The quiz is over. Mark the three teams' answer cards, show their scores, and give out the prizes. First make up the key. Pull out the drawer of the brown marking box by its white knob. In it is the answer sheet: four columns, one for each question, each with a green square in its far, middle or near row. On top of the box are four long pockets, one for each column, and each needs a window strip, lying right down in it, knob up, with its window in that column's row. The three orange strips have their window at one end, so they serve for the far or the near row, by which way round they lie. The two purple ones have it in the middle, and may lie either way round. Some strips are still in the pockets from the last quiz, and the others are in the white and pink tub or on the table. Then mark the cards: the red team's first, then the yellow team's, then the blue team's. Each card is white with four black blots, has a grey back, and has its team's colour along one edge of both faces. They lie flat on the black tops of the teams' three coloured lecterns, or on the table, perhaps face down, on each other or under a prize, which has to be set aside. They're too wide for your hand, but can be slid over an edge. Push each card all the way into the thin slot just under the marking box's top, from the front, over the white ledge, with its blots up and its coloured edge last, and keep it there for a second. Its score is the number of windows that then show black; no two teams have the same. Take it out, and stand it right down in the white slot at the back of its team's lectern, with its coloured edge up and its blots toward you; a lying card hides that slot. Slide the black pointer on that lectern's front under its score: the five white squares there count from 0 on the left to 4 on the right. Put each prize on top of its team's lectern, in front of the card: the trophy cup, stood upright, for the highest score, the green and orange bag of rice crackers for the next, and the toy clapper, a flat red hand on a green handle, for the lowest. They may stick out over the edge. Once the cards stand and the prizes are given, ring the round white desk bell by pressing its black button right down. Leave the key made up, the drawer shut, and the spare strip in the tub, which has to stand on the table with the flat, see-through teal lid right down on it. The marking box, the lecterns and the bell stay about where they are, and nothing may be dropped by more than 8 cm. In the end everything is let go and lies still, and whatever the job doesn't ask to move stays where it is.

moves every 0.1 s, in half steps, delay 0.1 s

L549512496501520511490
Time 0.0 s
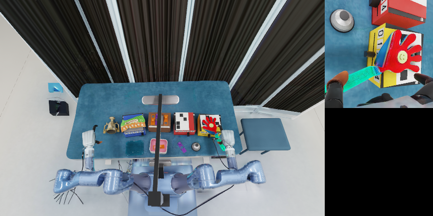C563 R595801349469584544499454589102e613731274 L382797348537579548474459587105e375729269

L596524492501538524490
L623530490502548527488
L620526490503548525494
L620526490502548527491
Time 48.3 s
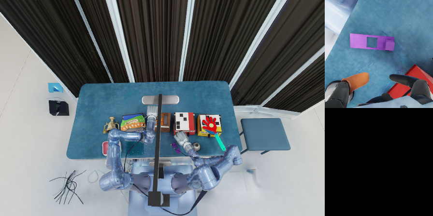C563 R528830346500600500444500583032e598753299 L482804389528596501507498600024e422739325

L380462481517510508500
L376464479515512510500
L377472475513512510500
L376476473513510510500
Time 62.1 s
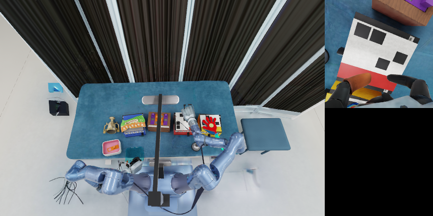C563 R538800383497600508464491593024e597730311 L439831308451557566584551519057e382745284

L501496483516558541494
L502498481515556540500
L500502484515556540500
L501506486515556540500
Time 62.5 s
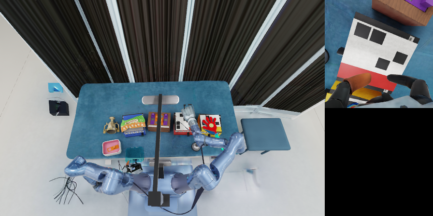C563 R538800383497600508464491593024e597730311 L440830305471534590567574494052e383742290

L500512487513556541493
L503518487512556540493
L503528490510556539492
L503536492511556537495
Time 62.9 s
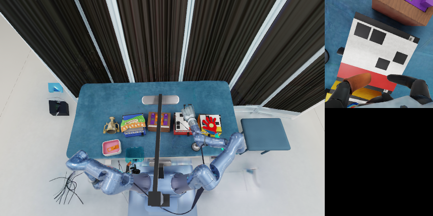C563 R538800383497600508464491593024e597730311 L440834304500520598541589482041e386741298

L507544495510558536494
L507552498509558537500e567524570
L504542514506546531500e566514568
L502530527505534522500
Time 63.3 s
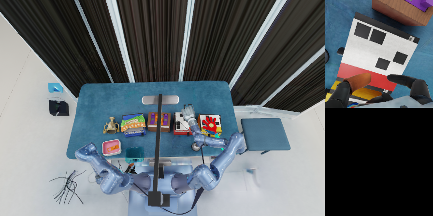C563 R538800383497600508464491593024e597730311 L441842304533517593509597479035e395742309

L497516539503518512500
L495506542
L496500528500500500468
L497498510500500500468
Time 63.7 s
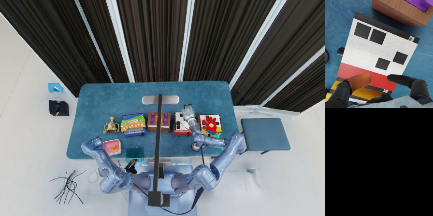C563 R538800383497600508464491593025e597730311 L441844311539518590503598480007e401741315

L500500500500500500495
hold
hold
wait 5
L498478499
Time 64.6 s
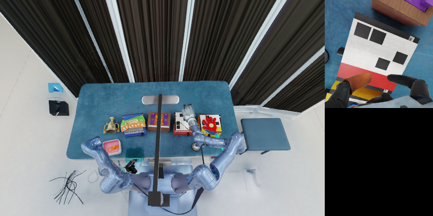C563 R538800383497600508464491593025e597730311 L441844311539517590503598480006e401738315

L498456499
L488424509510506490499
L479404517519510482500
L462392526527512478500
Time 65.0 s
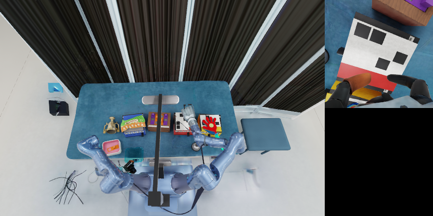C563 R538800383497600508464491593025e597730311 L439831312543510590509598485002e396730313

L458386531531516474500
L426418536519518479500
L403452536504518485500
L393492533486512499500
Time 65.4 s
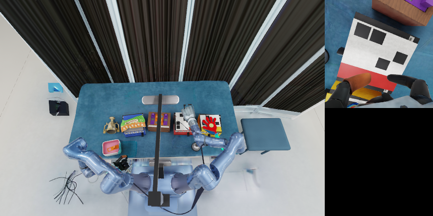C563 R538800383497600508464491593025e597730311 L425815318549494587524597493002e390718308

L394518531470504509500
L399514535458492521500
L401502539452482528500
L428508533463484524500
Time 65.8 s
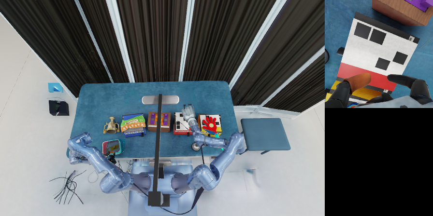C563 R538800383497600508464491593025e597730311 L402819325538527589515593465002e397715314

L454522522476492517500
L485518506487498507500
L499504502
hold
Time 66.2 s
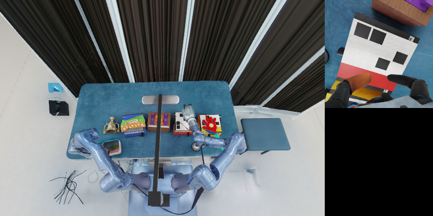C563 R538800383497600508464491593025e597730311 L396822328532539586509590456002e403715319

hold
hold
hold
hold
hold
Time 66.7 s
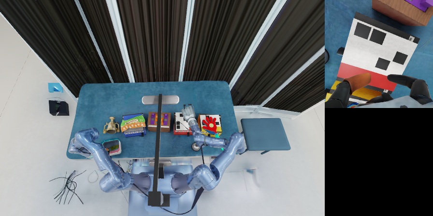C563 R538800383497600508464491593025e597730311 L396822328533539586509589456002e403716319

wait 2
L499510502
L498522506
L499526504
L500524503
L501516493
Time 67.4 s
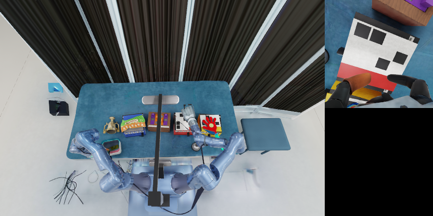C563 R538800383497600508464491593025e597730311 L396826329533539586509589456002e403718319

L503506487
L503504480
L503502477
L501502486500498500520
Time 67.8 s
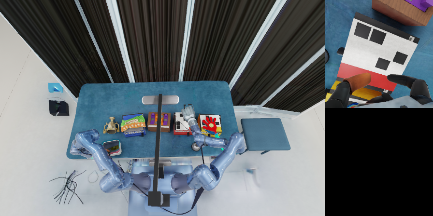C563 R538800383497600508464491593025e597730311 L397826326533539586509590456002e402719319

L501502493500498500520
L500502497500498500513
L500502500500500500505
hold
